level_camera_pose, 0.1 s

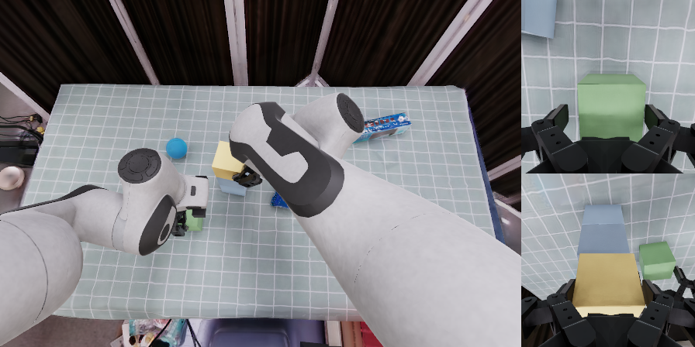R -42 654 280, -56 82 9, -20 -3 -98, 73. L -195 772 188, 0 100 1, -1 1 -100, 85. Camera 842, 1 93 36, 100 -1 0
R489663320444582509480497402073 L451693297500600501499501400085

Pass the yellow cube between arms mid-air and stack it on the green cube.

R489664323444582511480500402032 L454682300506600500499500400085
